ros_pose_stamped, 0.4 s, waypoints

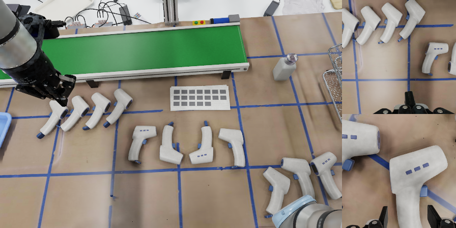R 280 -635 52, 0 0 -100, 58 -82 0, 57. L 430 266 355, -6 0 -100, -1 -100 0, 1. Camera 178 -13 815, 40 4 -91, -3 -100 -5
right_pose: {position: {x: 0.2798, y: -0.6349, z: 0.0521}, orientation: {x: -0.953, y: -0.302, z: 0.001, w: 0.001}}
right_gripper: {position: 0.0566}
left_pose: {position: {x: 0.4301, y: 0.2658, z: 0.3546}, orientation: {x: -1.000, y: 0.004, z: 0.030, w: 0.001}}
left_gripper: {position: 0.0006}

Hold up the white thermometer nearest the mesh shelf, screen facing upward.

right_pose: {position: {x: 0.2777, y: -0.6381, z: 0.0479}, orientation: {x: -0.953, y: -0.304, z: 0.002, w: 0.001}}
right_gripper: {position: 0.0562}
left_gripper: {position: 0.0000}
